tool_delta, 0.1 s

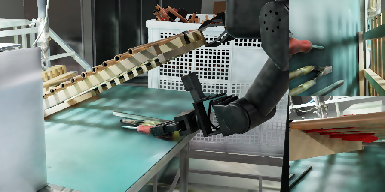R 201 159 1456, -90 43 8, 42 89 -18, 49. L 42 394 1182, -81 37 45, 49 0 87, 24. Camera 412, 0 24 97, 100 0 0

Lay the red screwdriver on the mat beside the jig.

R500500500500500500457 L514500495500500500476
